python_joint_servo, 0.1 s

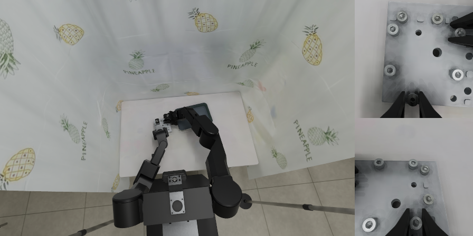R joints -61 2 79 -24 -15 57 -19, 542 47 54, 0 79 -61, 99 7 9, 13. L joints 19 1 -31 86 -3 40 -81, 462 84 59, 44 9 -89, 18 -98 -1, 15. Camera 30 -17 1292, 40 -2 -92, -10 -100 -2
right.servo_j([-1.069, 0.041, 1.370, -0.415, -0.257, 1.001, -0.329])
right.gripper.move(0.013)
left.servo_j([0.328, 0.024, -0.535, 1.506, -0.056, 0.701, -1.411])
left.gripper.move(0.015)

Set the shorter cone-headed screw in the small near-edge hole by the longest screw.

right.servo_j([-1.069, 0.044, 1.371, -0.415, -0.256, 0.996, -0.331])
right.gripper.move(0.007)
left.servo_j([0.337, 0.026, -0.537, 1.510, -0.062, 0.704, -1.417])
left.gripper.move(0.022)
